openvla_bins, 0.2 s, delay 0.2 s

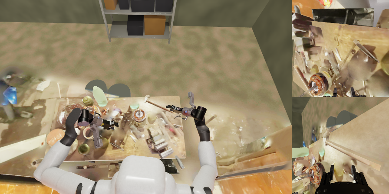R 179 85 1210, -62 -8 78, 66 49 57, 44. L -210 200 1087, 51 37 78, -83 44 34, 35. Camera 1189, -1 -49 -87

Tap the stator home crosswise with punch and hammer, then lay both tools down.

120 125 133 104 131 153 160 133 140 131 128 130 175 123
